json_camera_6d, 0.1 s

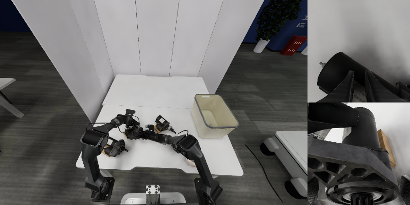R -118 249 939, -82 -3 57, 56 15 82, 99. L -177 168 969, 12 27 95, 96 21 -19, 13. Camera 913, 2 -69 -72
{"right": {"position": [-0.118, 0.249, 0.939], "rotation": [0.111, -0.989, 0.101, 0.557, 0.146, 0.817], "gripper": 0.099}, "left": {"position": [-0.177, 0.168, 0.969], "rotation": [0.255, -0.938, 0.236, 0.959, 0.214, -0.186], "gripper": 0.013}}

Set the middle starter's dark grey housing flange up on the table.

{"right": {"position": [-0.118, 0.253, 0.942], "rotation": [0.105, -0.989, 0.103, 0.559, 0.145, 0.817], "gripper": 0.099}, "left": {"position": [-0.179, 0.178, 0.972], "rotation": [0.261, -0.927, 0.271, 0.959, 0.216, -0.184], "gripper": 0.012}}
